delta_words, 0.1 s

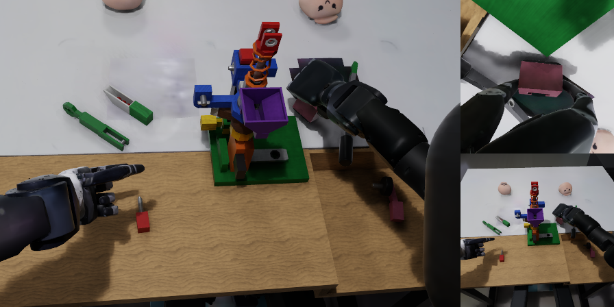R 266 816 655, 31 90 31, -76 4 65, 49, tips -3 88 170, -5 154 186, -16 93 120, -33 96 122, -55 97 120. L -57 692 411, 84 19 50, -45 77 45, 45, tips -1 105 160, -1 173 167, 8 104 106, 27 105 107, 46 109 110. Camera 849, 11 83 54, 99 -13 0

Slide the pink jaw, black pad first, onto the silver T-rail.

R up 3 tipaway 0 close 49 L right 0 open 6t500501500i500500500
